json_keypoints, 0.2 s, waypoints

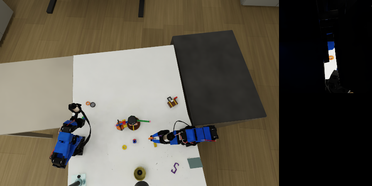R -7 -105 94, 0 88 -48, 100 -2 -3, 9. L 147 278 72, 48 -11 -87, 32 95 6, 41. Camera -25 -43 894, 33 -1 -94, -8 -100 -1
{"right": {"points": [-7.0, -210.1, 151.3, -21.6, -104.7, 94.0, 7.8, -105.2, 93.3]}, "left": {"points": [88.6, 290.9, 176.1, 156.5, 307.1, 73.8, 137.0, 249.4, 70.0]}}

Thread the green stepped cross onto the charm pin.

{"right": {"points": [-7.1, -210.3, 151.3, -17.1, -104.8, 94.1, 2.9, -105.1, 93.5]}, "left": {"points": [89.0, 295.2, 173.0, 156.0, 314.0, 70.5, 140.0, 254.6, 67.7]}}
